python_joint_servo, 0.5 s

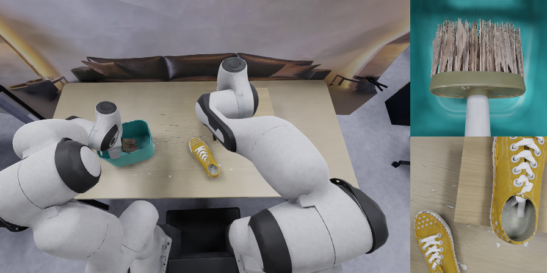R joints 1 -15 11 -139 3 127 45, 451 -123 311, 4 0 -100, 17 -99 1, 78. L joints 56 10 -36 -144 41 147 107, 426 391 126, -6 25 -97, -97 -24 0, 17. Camera -14 -26 1065, 44 -1 -90, -4 -100 -1
right.servo_j([0.014, -0.259, 0.199, -2.419, 0.052, 2.211, 0.789])
right.gripper.move(0.078)
left.servo_j([0.985, 0.176, -0.620, -2.512, 0.716, 2.571, 1.860])
left.gripper.move(0.017)

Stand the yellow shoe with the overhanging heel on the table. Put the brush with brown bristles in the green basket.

right.servo_j([-0.053, -0.011, 0.165, -2.152, 0.003, 2.142, 0.949])
left.gripper.move(0.000)
